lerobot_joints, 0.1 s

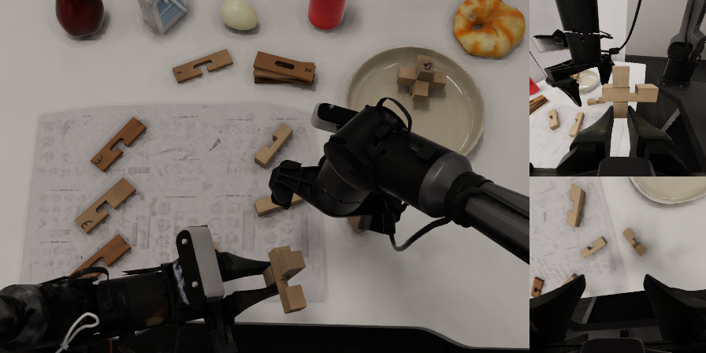R joints 47 104 -72 0 56 58, 253 -49 116, 5 8 -100, -21 -97 -8, 90. L joints -48 86 -12 33 -52 -9, 154 20 147, 28 -89 -35, -95 -30 0, 19. Camera -1 26 859, 37 0 -93, 4 -100 1
{"right_j1.pos": 46.5, "right_j2.pos": 104.0, "right_j3.pos": -71.6, "right_j4.pos": -0.3, "right_j5.pos": 55.7, "right_j6.pos": 58.0, "right_grip.pos": 90, "left_j1.pos": -48.1, "left_j2.pos": 86.1, "left_j3.pos": -12.2, "left_j4.pos": 32.7, "left_j5.pos": -51.8, "left_j6.pos": -9.0, "left_grip.pos": 19}

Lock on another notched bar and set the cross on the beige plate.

{"right_j1.pos": 49.6, "right_j2.pos": 108.7, "right_j3.pos": -74.8, "right_j4.pos": -4.7, "right_j5.pos": 50.4, "right_j6.pos": 52.3, "right_grip.pos": 91, "left_j1.pos": -48.1, "left_j2.pos": 86.1, "left_j3.pos": -12.2, "left_j4.pos": 32.7, "left_j5.pos": -51.8, "left_j6.pos": -9.0, "left_grip.pos": 6}
